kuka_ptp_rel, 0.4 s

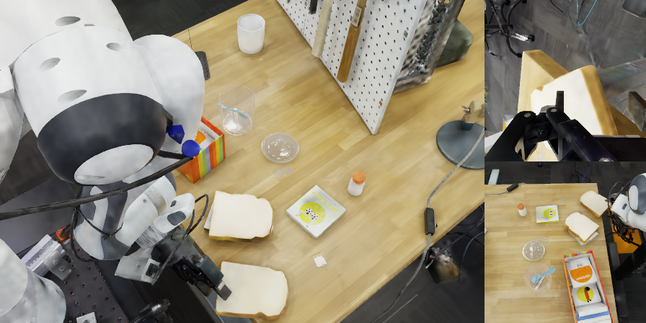R joints -35 36 28 -156 -118 115 88, 312 -143 19, 22 -71 -67, -22 63 -74, 66. Camera 147 -454 944, 35 47 -81, 81 -59 0

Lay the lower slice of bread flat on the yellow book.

PTP_REL {A1 0.10, A2 0.89, A3 -0.27, A4 0.38, A5 -0.42, A6 -0.42, A7 0.28}
GRIP(65.4)
